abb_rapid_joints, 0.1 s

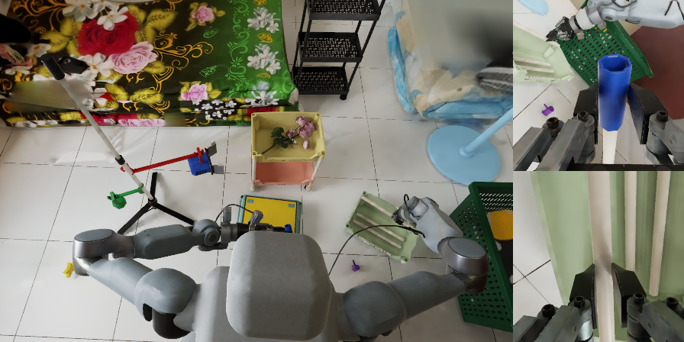R joints 4 25 -83 57 -146 9 30, 473 -591 147, 27 -3 -96, -83 51 -25, 14. L joints 20 -32 61 -113 -92 -1 25, 289 -82 409, 11 -99 -12, -63 -16 76, 23. Camera -48 40 1535, 45 1 -89, 6 -100 2
T_ROB_R: MoveAbsJ [4.4,25.4,-82.8,57.5,-145.8,8.7,30.1], vmax, fine, tool0;
T_ROB_R: g_MoveTo 14.3;
T_ROB_L: MoveAbsJ [20.5,-31.7,60.6,-113.0,-91.6,-0.7,25.4], vmax, fine, tool0;
T_ROB_L: g_MoveTo 23.4;

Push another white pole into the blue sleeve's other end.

T_ROB_R: MoveAbsJ [6.0,22.9,-81.7,61.3,-143.6,8.2,33.1], vmax, fine, tool0;
T_ROB_R: g_MoveTo 0.0;
T_ROB_L: MoveAbsJ [21.3,-32.7,61.4,-107.4,-86.7,-3.9,29.7], vmax, fine, tool0;
T_ROB_L: g_MoveTo 0.0;
